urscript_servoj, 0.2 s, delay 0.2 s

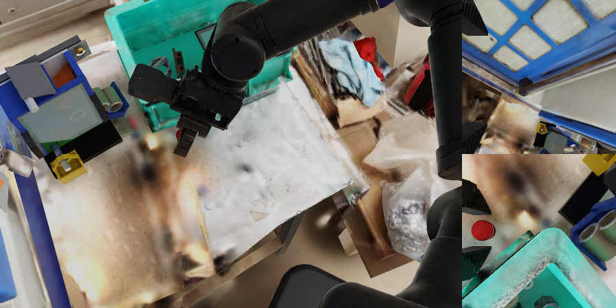R joints -104 -64 126 -105 -126 36 -33, 449 -301 36, 24 5 -97, 19 -98 -1, 44. L joints 136 39 -171 -117 -164 69 47, 265 227 540, 56 -11 -82, -18 -98 1, 108. Camera 178 19 1032, 16 -31 -94, -88 -47 0
servoj([-1.8098, -1.1189, 2.2025, -1.8349, -2.1975, 0.6298, -0.5795]) # right
rq_move(150) # right
servoj([2.3657, 0.6755, -2.9780, -2.0503, -2.8641, 1.2031, 0.8125]) # left
rq_move(0) # left

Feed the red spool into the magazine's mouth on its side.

servoj([-1.8056, -1.1115, 2.2034, -1.8331, -2.1985, 0.6256, -0.5867]) # right
rq_move(255) # right
